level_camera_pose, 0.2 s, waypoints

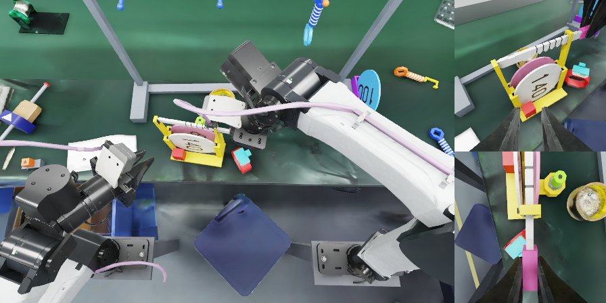R 16 535 214, -31 95 10, 19 -4 98, 12. L -185 527 151, 57 43 70, 77 1 -64, 20. Camera 715, -1 95 30, 100 2 0
R504634303469595510519496598012 L454632288557543570577501436020

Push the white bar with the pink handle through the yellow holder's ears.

R504634303470595509519497598000
